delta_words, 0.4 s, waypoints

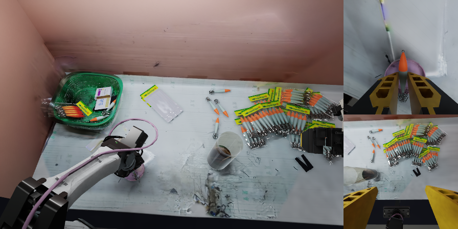R 414 503 211, 2 89 45, 100 0 -5, 94. L -162 774 220, -9 99 15, 81 -1 58, 16. Camera 804, 0 86 50, 100 0 0

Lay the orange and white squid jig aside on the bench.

L near 2 tipnear 1 cw 1 close 14
